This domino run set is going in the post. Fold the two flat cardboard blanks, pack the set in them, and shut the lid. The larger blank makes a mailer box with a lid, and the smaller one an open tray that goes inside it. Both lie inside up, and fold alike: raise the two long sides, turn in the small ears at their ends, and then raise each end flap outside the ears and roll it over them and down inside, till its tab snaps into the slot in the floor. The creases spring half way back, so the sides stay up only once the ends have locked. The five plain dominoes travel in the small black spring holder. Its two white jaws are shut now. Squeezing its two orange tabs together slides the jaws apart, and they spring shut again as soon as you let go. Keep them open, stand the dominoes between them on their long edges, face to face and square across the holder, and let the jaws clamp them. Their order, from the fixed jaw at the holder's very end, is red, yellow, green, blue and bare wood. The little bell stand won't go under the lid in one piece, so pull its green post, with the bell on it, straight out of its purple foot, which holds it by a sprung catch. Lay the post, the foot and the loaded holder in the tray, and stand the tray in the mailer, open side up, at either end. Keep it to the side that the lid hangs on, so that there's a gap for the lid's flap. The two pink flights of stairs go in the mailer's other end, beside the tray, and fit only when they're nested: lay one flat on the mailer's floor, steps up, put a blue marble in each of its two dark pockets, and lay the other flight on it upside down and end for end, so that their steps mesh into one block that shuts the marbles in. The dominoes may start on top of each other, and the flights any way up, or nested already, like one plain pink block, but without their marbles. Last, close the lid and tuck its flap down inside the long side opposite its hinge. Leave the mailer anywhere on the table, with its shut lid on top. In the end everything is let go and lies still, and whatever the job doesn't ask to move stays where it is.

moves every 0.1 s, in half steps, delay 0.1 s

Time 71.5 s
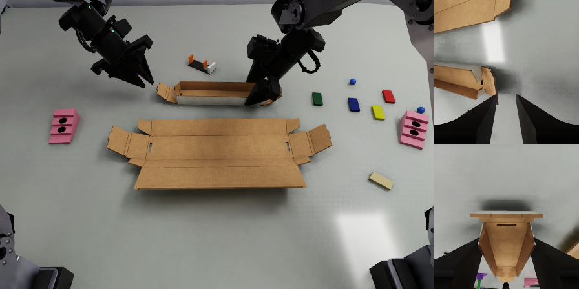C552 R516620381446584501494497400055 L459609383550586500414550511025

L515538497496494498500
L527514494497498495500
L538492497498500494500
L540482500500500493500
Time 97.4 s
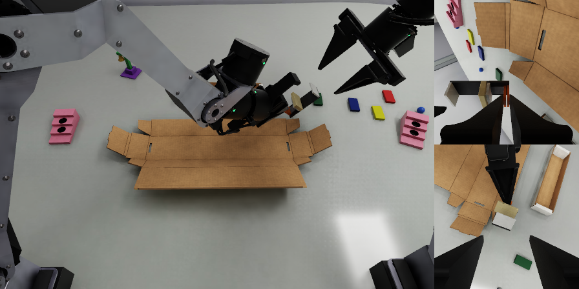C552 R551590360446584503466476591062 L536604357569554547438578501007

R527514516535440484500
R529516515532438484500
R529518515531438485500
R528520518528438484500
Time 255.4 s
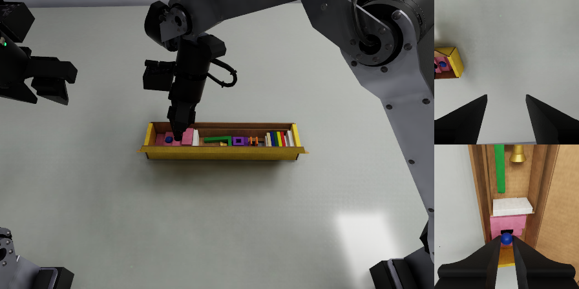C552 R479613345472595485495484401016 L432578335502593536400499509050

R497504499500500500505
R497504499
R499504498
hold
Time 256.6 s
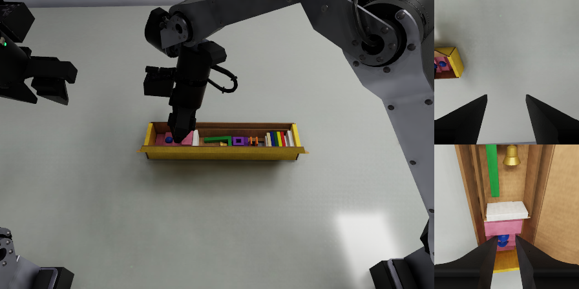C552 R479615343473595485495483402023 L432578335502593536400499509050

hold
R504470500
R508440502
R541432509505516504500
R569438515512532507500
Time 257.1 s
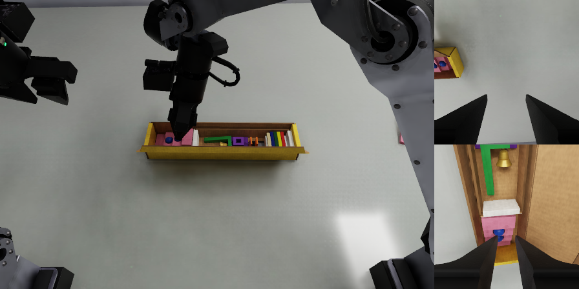C552 R480609343472595485494483402023 L432578335502593536400499509050

R607458512512544504500
R620474506514548503500
R627486501513550506510
R627490501513552506511
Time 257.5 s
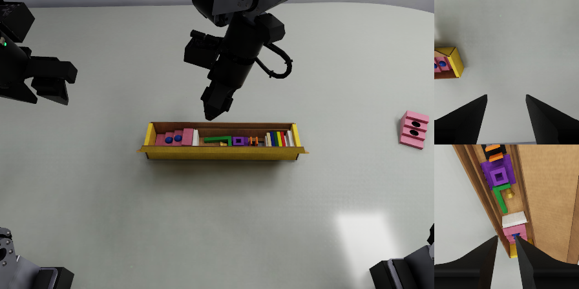C552 R498600346466594504465491407025 L432578335502593536400499509050

R629496500514552503517
R626500500515552505512
R627504501515552505517
R627508501515552505512
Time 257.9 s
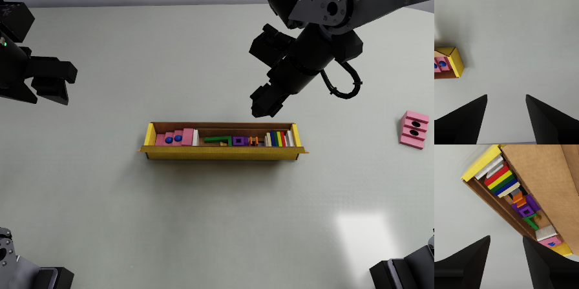C552 R522598348468591527433498426046 L432578335502593536400499509050

R625510502517554504518
R625512502517554504512
R623516502518552505506
R623518502518552505500
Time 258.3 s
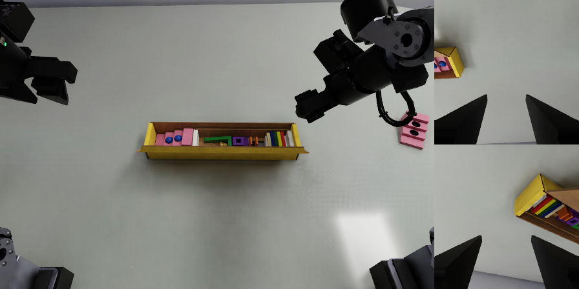C552 R544599351477586545413502451065 L432578335502593536400499509050

R623522502517554504500
R623524502517554504500
R620530501518552502500
R621534500518552502500
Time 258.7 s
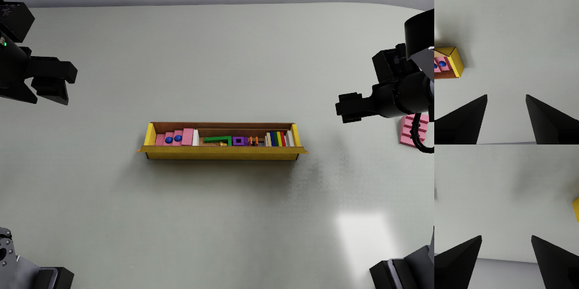C552 R571602354496577564400502491066 L432578335502593536400499509050

R618540498517550504500
R617548496517550504500
R614554496517550504500
R611560495514548503500
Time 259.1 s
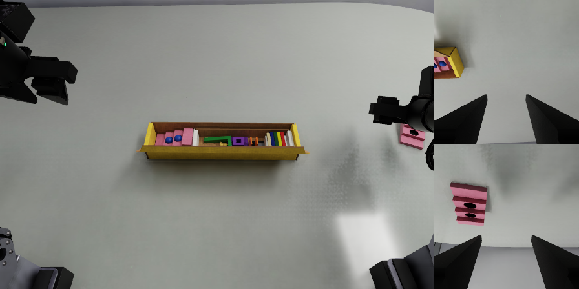C552 R596607356519566573404498526066 L432578335502593536400499509050

R567542493506528501500
R522522493498510501500
R502504499
hold
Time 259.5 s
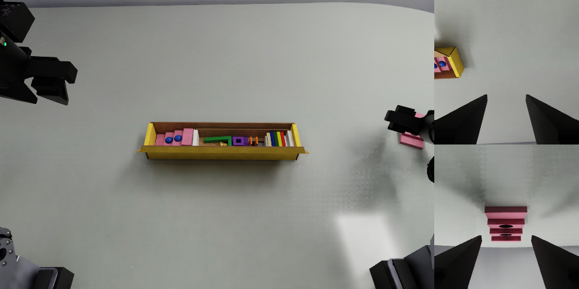C552 R607614355530564571409496542066 L432578335502593536400499509050

hold
R505506508
R509512513
R509516513
R508512512
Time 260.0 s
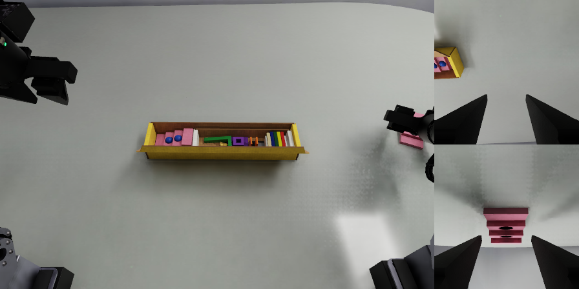C552 R608616356531563571410496542066 L432578335502593536400499509050

R508510512
R506510513
R508510512
R505508508
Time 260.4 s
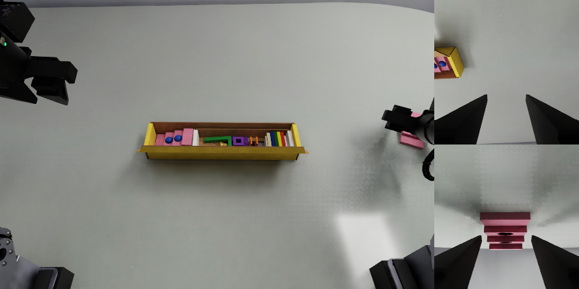C552 R609617358530563571410496542066 L432578335502593536400499509050

R503504505
R503504505
R502502503500500500469
R503502501500500500469
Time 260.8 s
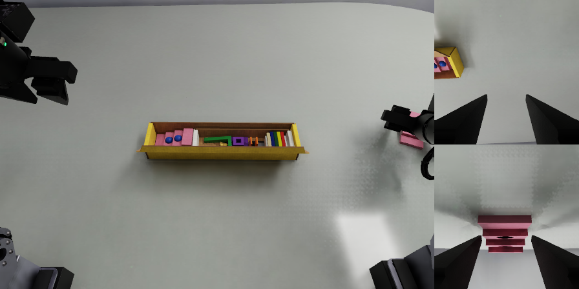C552 R609619359530563571410496542059 L432578335502593536400499509050

R503500501500500500482
R503500501500500500492
R501500502500500500491
R501500502500500500491
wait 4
R501474497495504508490
R500448496492508517490
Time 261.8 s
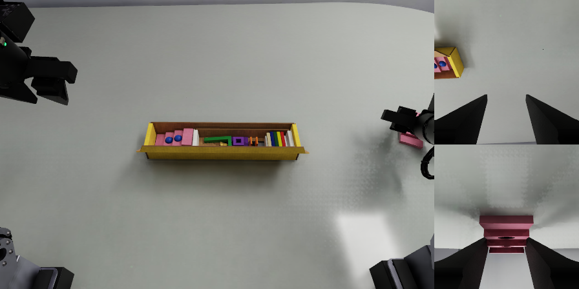C552 R609619360531563571410496543044 L432578335502593536400499509050

R501442494484518539490
R503446498480524554490
R508458497476530558490
R507466500475534557490
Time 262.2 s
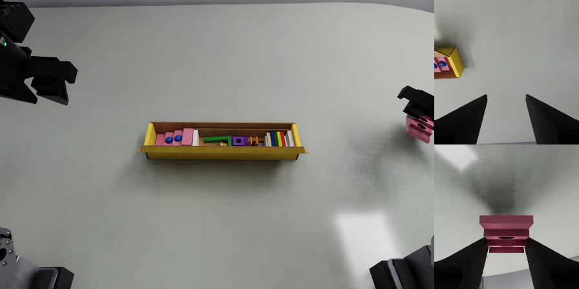C552 R607612355515582556421476557044 L432578335502593536400499509050

R506476498474536555490
R504484495472536556490
R506490494472540556490
R506494494471542554490
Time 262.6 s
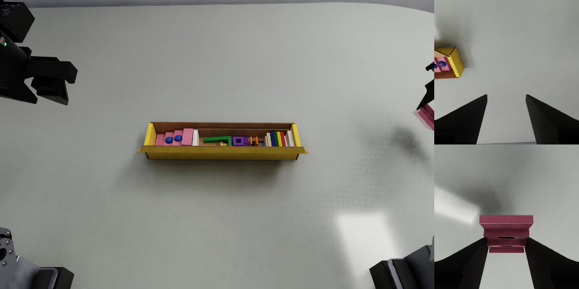C552 R606608353491592538453463580044 L432578335502593536400499509050

R503500493470542553490
R503504493469542551490
R503510493467542552490
R502514492467544552490
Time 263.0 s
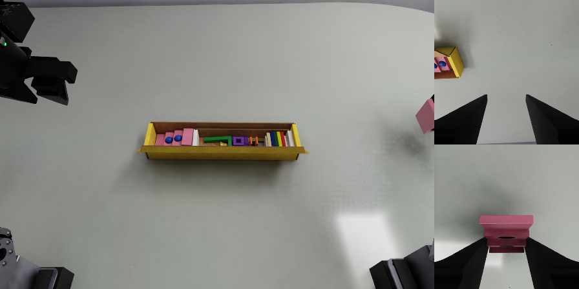C552 R605608351464590525494472596044 L432578335502593536400499509050

R502520492466544551490
R501522490464544552490
R501516494479526530490
R501508497492508510490
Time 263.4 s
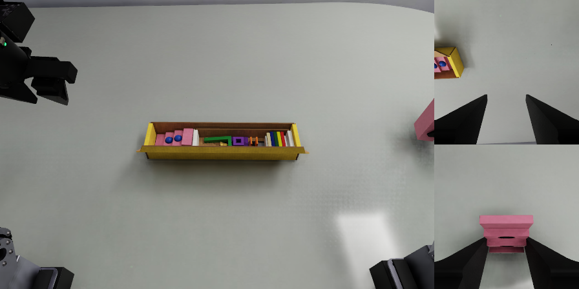C552 R605611349442579520529497596044 L432578335502593536400499509050

hold
R497496502
R496496500
R496498500
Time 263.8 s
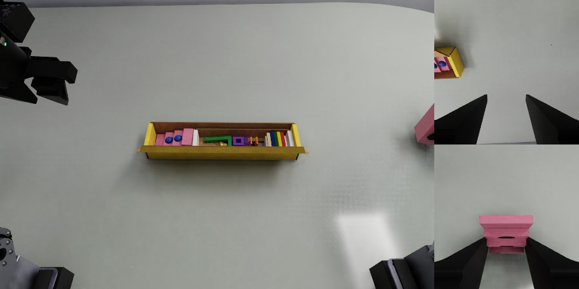C552 R605612349440578520531500595044 L432578335502593536400499509050

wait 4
R500506500
R500512500
R500514500
R500516500
R499518498500498500490
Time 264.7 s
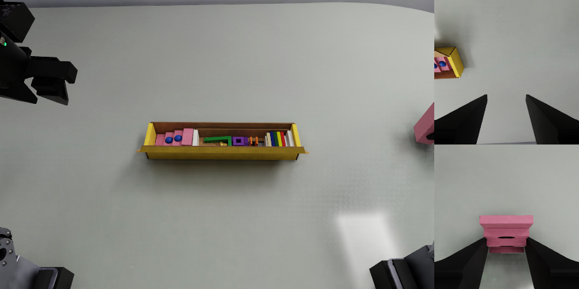C552 R605612349440578520531500595044 L432578335502593536400499509050

R499516498
R500512500502498499515
R500508500502498499515
R500506500502498499511
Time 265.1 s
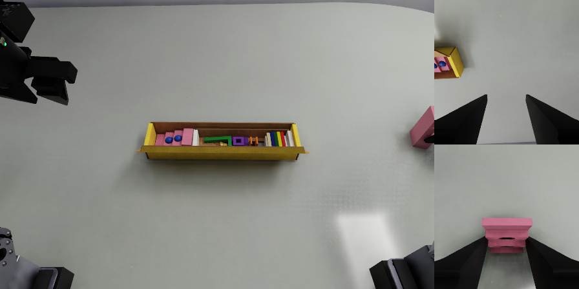C552 R605614349440578519531500595052 L432578335502593536400499509050

R500504500
R500504500
R501504502
hold
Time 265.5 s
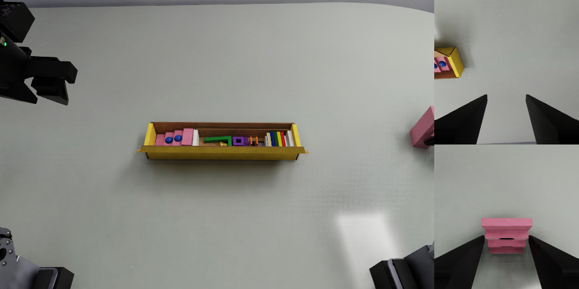C552 R605614349440578519530500595058 L432578335502593536400499509050

hold
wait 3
R520476494499500498508
R540452488499500498508
R545456500504486488505
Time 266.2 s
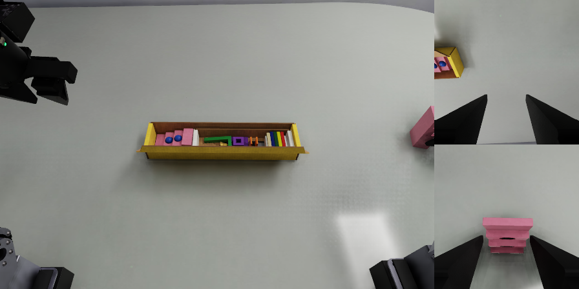C552 R606613348439577518529500596063 L432578335502593536400499509050

R539470513508470476500
R518494529511452465500
R505510537512442459500
R498516542511436457500
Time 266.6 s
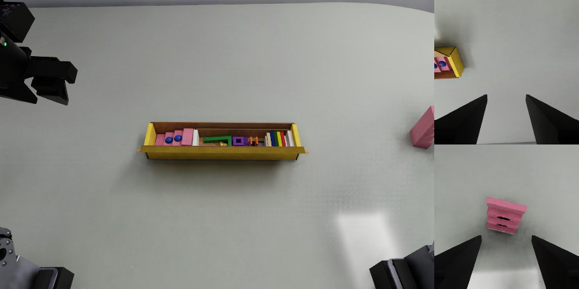C552 R612610350451587508503492600066 L432578335502593536400499509050

R500514540511436457500
R498512537510436460500
R496510534507436462500
R489508531501434464500
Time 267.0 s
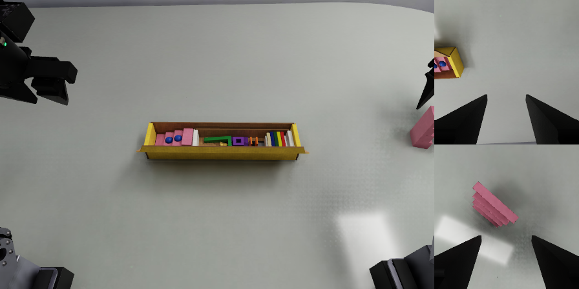C552 R613614357478597497454492589066 L432578335502593536400499509050

R484506527494434466500
R479504523491434468500
R480504520489432469500
R479502516483434470500
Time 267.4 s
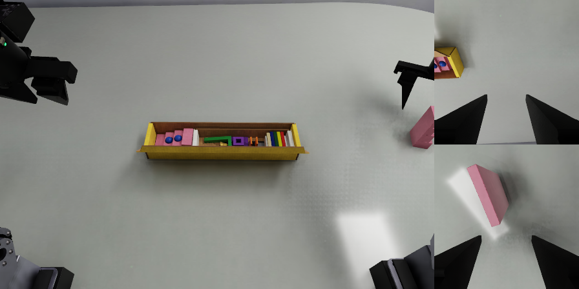C552 R612616361506599490418511556066 L432578335502593536400499509050

R476500511480434470500
R475498506475434473500
R475496502471436473500
R476496496467438474500
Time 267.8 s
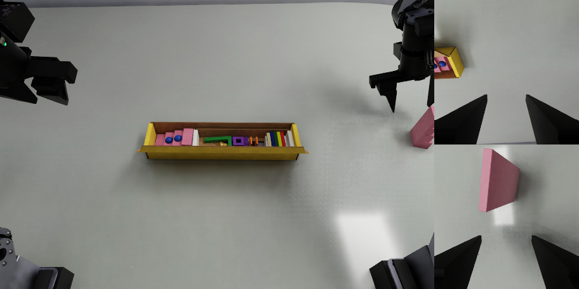C552 R609615364533593485407535508066 L432578335502593536400499509050

R474494489464440473500
R476492482458442475500
R479492478453444475500
R483492473450448478500
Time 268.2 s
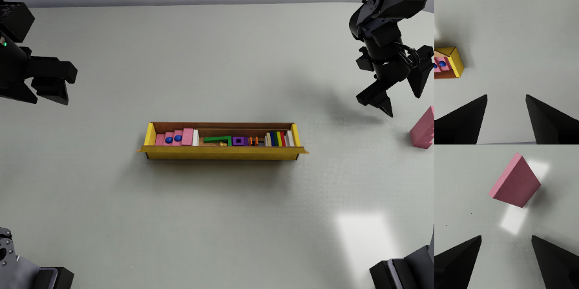C552 R605612362558580482422547458066 L432578335502593536400499509050

R486490466444450479500
R492488458439456480500
R495488451436460482500
R499488446433464484500
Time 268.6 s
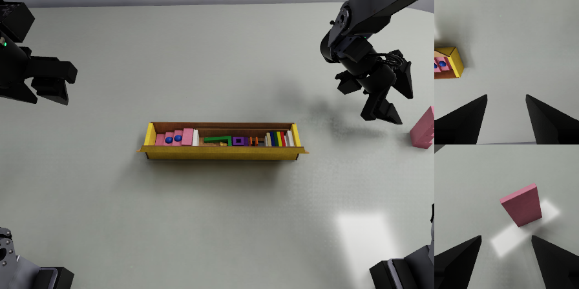C552 R604609356575562477450531419066 L432578335502593536400499509050

R502486444431466482500
R503492465459480488500
R502498484486494497500
R502498496
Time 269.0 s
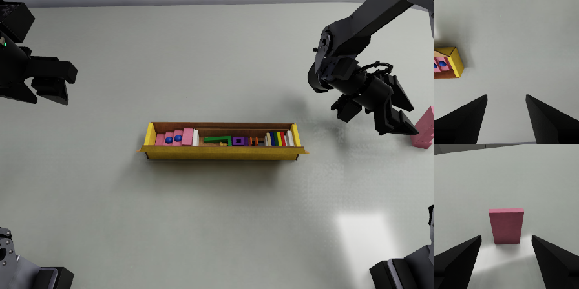C552 R604607348585546473469502405066 L432578335502593536400499509050

hold
hold
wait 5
R511504498
R518508495
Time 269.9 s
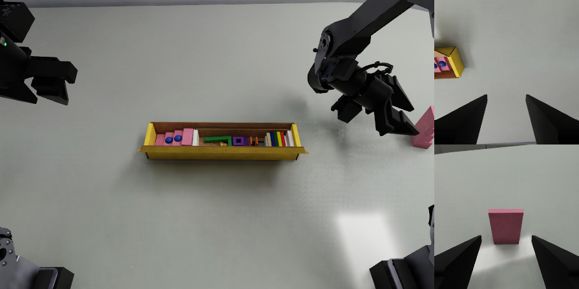C552 R604606348585546473469502405066 L432578335502593536400499509050

R520508494500504500500
R516506495
R515506497
R515508497
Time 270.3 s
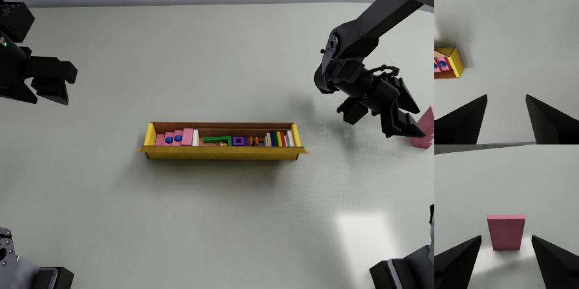C552 R608607347585545472468502405066 L432578335502593536400499509050

R516508495
R511506495
R508504497
R504504500
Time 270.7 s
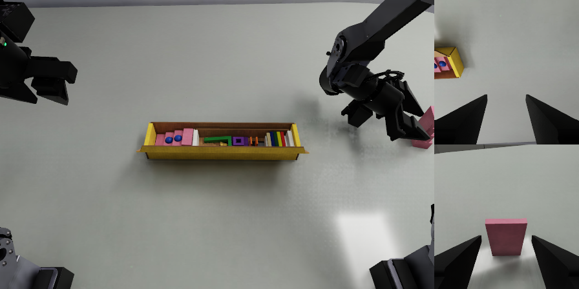C552 R610609346585545472468501405066 L432578335502593536400499509050

R504502500500500500468
R502502499500500500468
R500500500500500500481
R500500500500500500491
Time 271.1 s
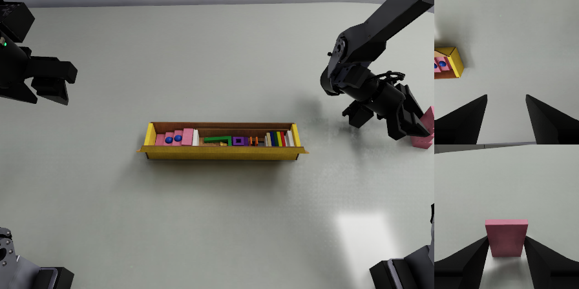C552 R610609346585545472468501405044 L432578335502593536400499509050

R500500500500500500491
R500500500500500500491
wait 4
R488474500502500503490
R476448499504500507490
R453446502510500512490
R433462503514500515490
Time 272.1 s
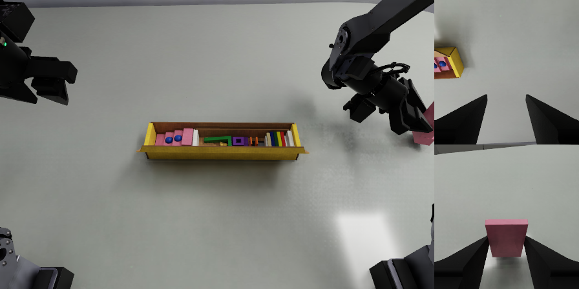C552 R608604345583548472467502405044 L432578335502593536400499509050

R426470503515500516490
R454478503509500511490
R456480502509500511490
R442480499511502517490
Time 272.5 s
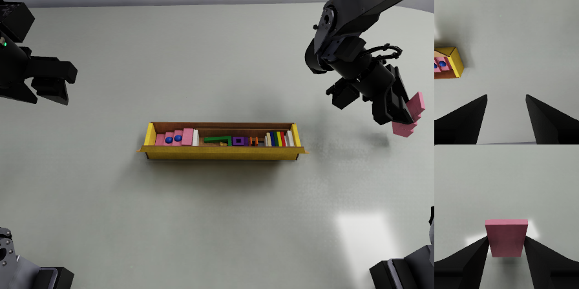C552 R596599346578558476467506406044 L432578335502593536400499509050

R425476501513498520490
R453480504509498511490
R453484502508498512490
R438486500509500518490
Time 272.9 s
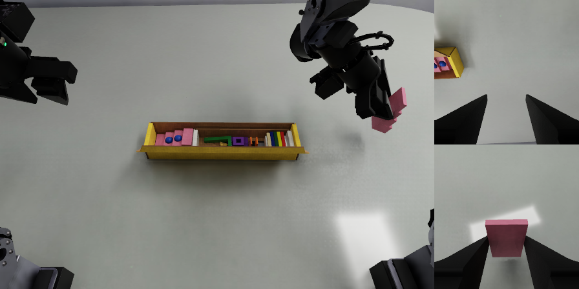C552 R585597346571568481467508406044 L432578335502593536400499509050

R423484502511498521490
R450486504509498513490
R453488502509500513490
R438490497507500519490
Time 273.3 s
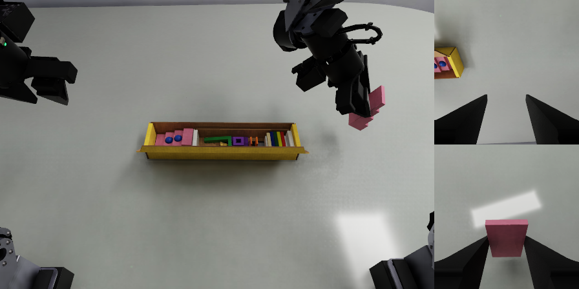C552 R573595346563576485466510406044 L432578335502593536400499509050

R422486501510496522490
R449488502507498515490
R451490501507498515490
R438494500506498520490
